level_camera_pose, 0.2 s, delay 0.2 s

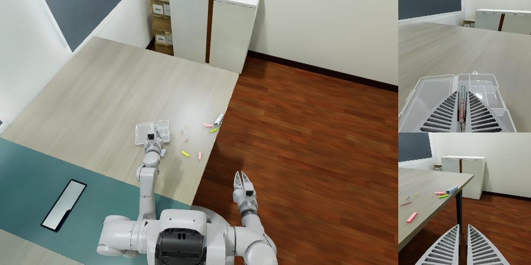R 227 1139 474, -2 41 91, 100 0 2, 12. L -232 1201 757, -10 50 86, 99 0 12, 12. Camera 1244, 2 85 53, 100 -2 0
R557785368498541591600500502012 L442800439490550586599500512012

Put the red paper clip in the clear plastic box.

L445798437495550586600500506013
